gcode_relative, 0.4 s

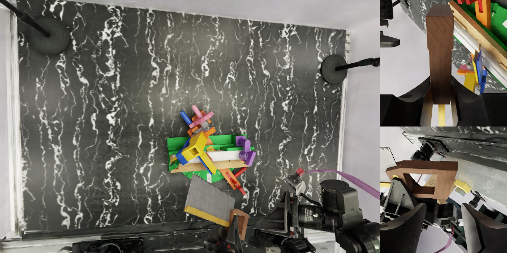R 160 -125 196, -11 74 -66, -54 -60 -59, 49. L 176 -31 200, 49 -59 -65, -14 68 -72, 18. Camera 458 179 723, -6 -18 -98, 2 -98 18

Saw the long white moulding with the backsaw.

T1 G91 G1 X3.4 Y-6.6 Z-7.0 A4.2 B-13.9 C7.1 S48.4
T2 G91 G1 X-25.1 Y-31.8 Z10.3 A-2.3 B10.7 C-2.4 S0.0
